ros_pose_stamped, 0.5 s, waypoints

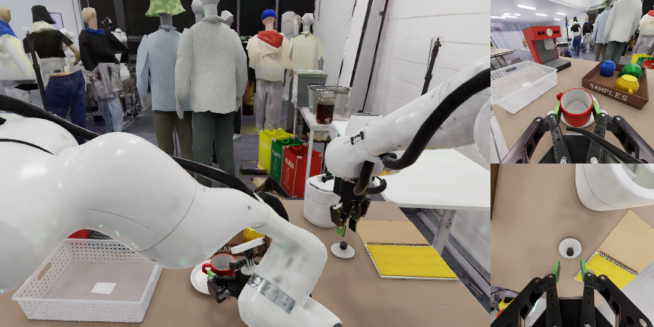R 520 -325 86, 0 0 -100, 50 -86 -1, 45. L 362 26 71, 78 57 -28, 59 -81 -1, 62. Camera -240 -25 624, 92 0 -40, 1 -100 1
right_pose: {position: {x: 0.5197, y: -0.3253, z: 0.0857}, orientation: {x: -0.965, y: -0.261, z: 0.001, w: 0.002}}
right_gripper: {position: 0.0452}
left_pose: {position: {x: 0.3619, y: 0.0262, z: 0.0708}, orientation: {x: -0.762, y: -0.243, z: -0.569, w: 0.190}}
left_gripper: {position: 0.0623}

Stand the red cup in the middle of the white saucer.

right_pose: {position: {x: 0.5196, y: -0.3252, z: 0.0857}, orientation: {x: -0.965, y: -0.261, z: 0.001, w: 0.002}}
right_gripper: {position: 0.0449}
left_pose: {position: {x: 0.3956, y: 0.0474, z: 0.0611}, orientation: {x: -0.764, y: -0.240, z: -0.569, w: 0.187}}
left_gripper: {position: 0.0220}
